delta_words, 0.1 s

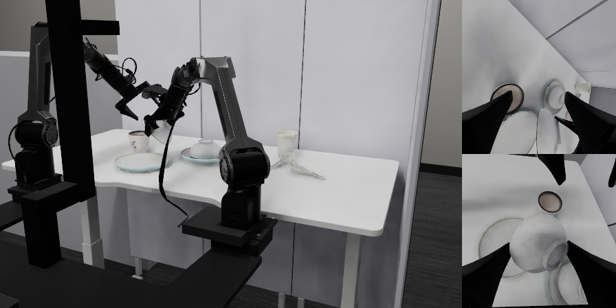R -238 305 1416, -46 76 46, 56 -15 81, 97. L -304 269 1549, 58 75 33, 80 -60 -4, 91. Camera 426, 0 27 96, 100 -1 0

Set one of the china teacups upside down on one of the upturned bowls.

R left 18 down 18 near 28 tipaway 5 ccw 16 tipright 14 close 27 L left 35 down 15 away 4 tipaway 12 cw 7 tipleft 16 open 1
